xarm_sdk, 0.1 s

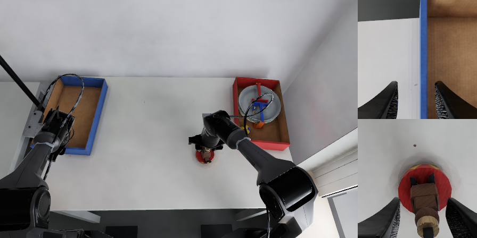R 309 -125 65, -1 3 -100, 4 -100 -3, 49. L 295 394 99, 3 40 -92, 100 -4 1, 40. Camera -3 1 850, 48 -3 -87, 1 -100 3
right.set_servo_cartesian([308.6, -124.9, 65.4, -178.1, 0.3, 2.4])
right.set_gripper_position(449)
left.set_servo_cartesian([294.7, 393.7, 99.2, 179.2, -23.8, 87.8])
left.set_gripper_position(360)

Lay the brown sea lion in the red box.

right.set_servo_cartesian([309.4, -126.8, 65.4, -178.7, 0.8, -31.3])
right.set_gripper_position(453)
left.set_gripper_position(363)
